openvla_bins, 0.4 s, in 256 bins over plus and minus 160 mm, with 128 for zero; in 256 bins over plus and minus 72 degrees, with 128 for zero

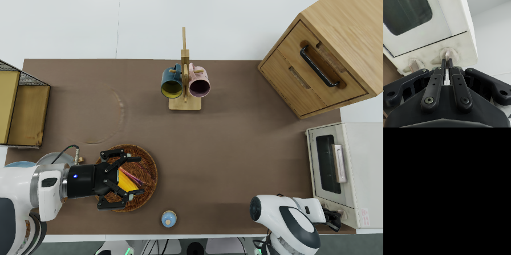R 520 318 575, 95 20 24, 19 25 -95, 7. L -135 129 439, 90 1 43, 24 82 -52, 87. Camera 758, 1 -16 -99

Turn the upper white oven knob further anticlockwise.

128 128 128 101 123 121 0 128 128 128 128 128 128 254
